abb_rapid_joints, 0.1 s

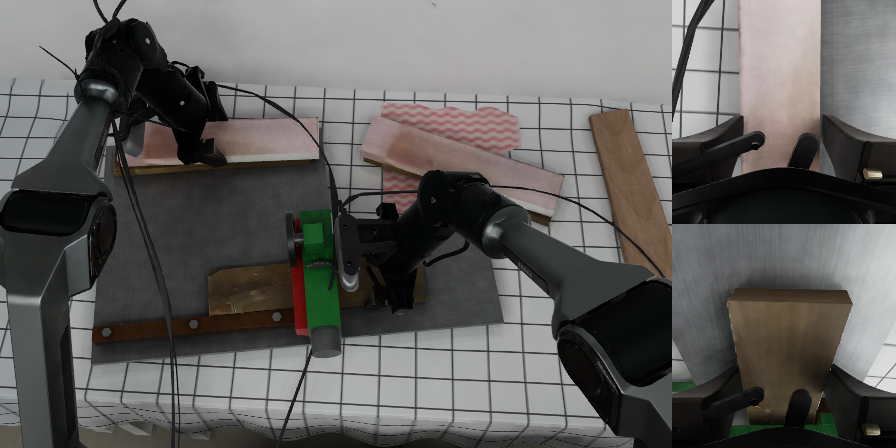R joints 33 116 -78 27 50 -87, 308 -8 40, -9 38 -92, -98 -19 2, 64. L joints -5 136 -120 -21 74 -93, 498 226 60, 6 -33 -94, -99 -11 -2, 63. Camera -12 -8 876, 43 6 -90, 8 -100 -2
T_ROB_R: MoveAbsJ [32.7,116.2,-78.4,27.3,50.4,-87.2], vmax, fine, tool0;
T_ROB_R: g_MoveTo 64.0;
T_ROB_L: MoveAbsJ [-5.4,136.5,-120.0,-20.6,74.1,-93.3], vmax, fine, tool0;
T_ROB_L: g_MoveTo 63.2;

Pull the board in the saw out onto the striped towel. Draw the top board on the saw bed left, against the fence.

T_ROB_R: g_MoveTo 48.6;
T_ROB_L: MoveAbsJ [-5.4,136.6,-120.2,-20.6,74.3,-93.4], vmax, fine, tool0;
T_ROB_L: g_MoveTo 49.1;
